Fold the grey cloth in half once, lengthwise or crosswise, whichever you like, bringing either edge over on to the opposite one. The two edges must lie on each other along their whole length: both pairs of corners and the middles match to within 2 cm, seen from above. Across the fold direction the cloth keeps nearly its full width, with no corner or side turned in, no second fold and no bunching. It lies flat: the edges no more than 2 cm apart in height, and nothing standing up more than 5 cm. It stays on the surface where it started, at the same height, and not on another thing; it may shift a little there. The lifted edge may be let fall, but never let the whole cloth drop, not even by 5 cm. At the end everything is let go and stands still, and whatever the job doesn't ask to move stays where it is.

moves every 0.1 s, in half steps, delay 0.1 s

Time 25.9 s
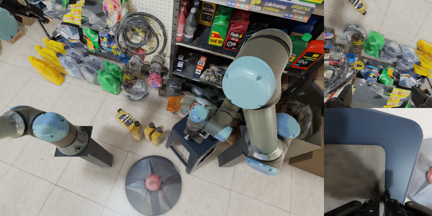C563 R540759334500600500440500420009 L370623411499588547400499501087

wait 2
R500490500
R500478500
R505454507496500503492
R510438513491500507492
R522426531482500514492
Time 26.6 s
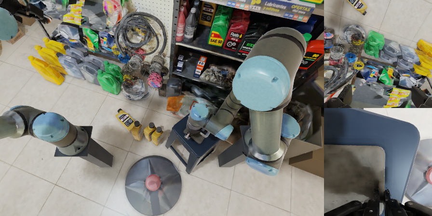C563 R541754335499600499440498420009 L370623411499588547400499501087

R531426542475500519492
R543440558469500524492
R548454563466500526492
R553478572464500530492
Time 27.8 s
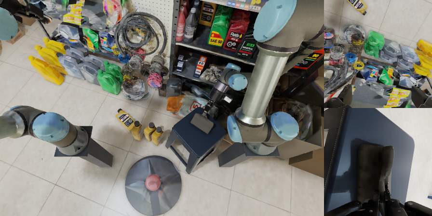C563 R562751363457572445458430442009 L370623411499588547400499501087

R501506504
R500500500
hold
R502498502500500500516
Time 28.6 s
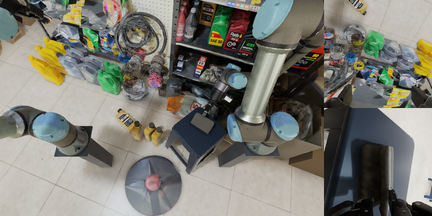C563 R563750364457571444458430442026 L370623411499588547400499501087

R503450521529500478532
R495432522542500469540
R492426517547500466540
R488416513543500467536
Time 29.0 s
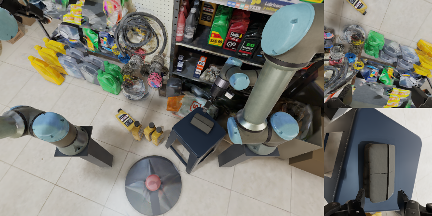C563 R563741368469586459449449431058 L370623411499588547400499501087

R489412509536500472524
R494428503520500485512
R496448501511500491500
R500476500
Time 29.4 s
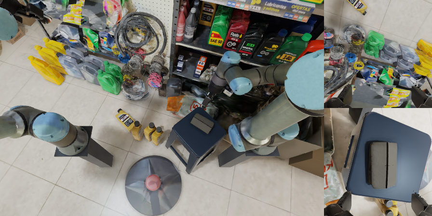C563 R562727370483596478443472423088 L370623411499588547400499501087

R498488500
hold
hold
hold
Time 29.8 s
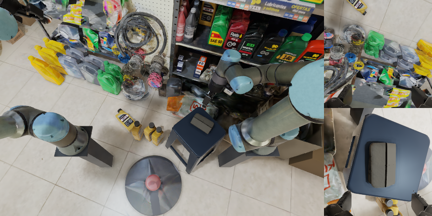C563 R562725370484596479443473423088 L370623411499588547400499501087

hold
hold
hold
hold
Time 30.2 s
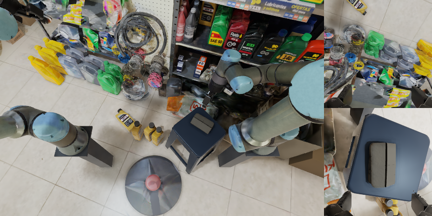C563 R562725370484596479443473423088 L370623411499588547400499501087

hold
hold
hold
hold
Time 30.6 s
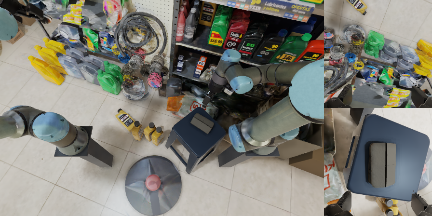C563 R562725370484596479443473423088 L370623411499588547400499501087

hold
hold
hold
hold
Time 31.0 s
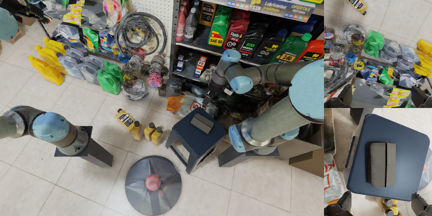C563 R562725370484596479443473423088 L370623411499588547400499501087

done
